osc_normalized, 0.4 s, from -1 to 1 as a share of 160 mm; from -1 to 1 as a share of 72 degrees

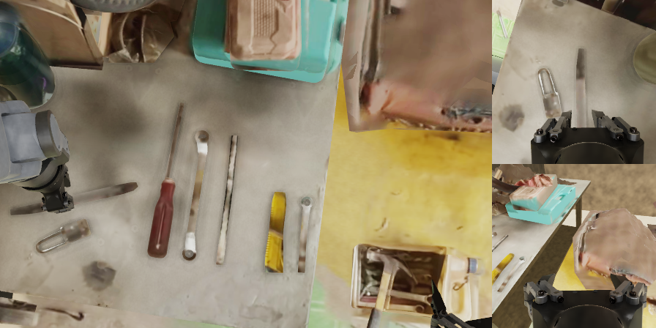R 303 -332 148, 79 20 -58, 25 -97 0, 90. L 380 281 41, -1 0 -100, 94 33 -1, 34. Camera 175 -32 1165, 25 3 -97, 11 -99 0

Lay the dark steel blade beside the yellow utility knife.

[0.000, 0.000, 0.000, 0.000, 0.000, 0.000, -1.00, 0.000, -0.004, -0.135, 0.000, 0.001, -0.002, 0.27]
